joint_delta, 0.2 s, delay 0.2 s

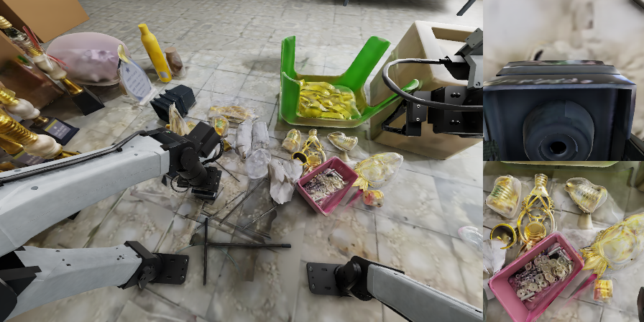R joints -13 77 99 -83 -7 -11, 281 -315 305, 49 0 -87, -1 -100 -1, 98. L joints -29 87 55 -53 -2 -23, 237 146 57, 9 -1 -100, -10 -99 0, 75. Camera 53 4 541, 50 5 -87, 5 -100 -2

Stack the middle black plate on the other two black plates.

R500500500500500500501 L500501500502500503497
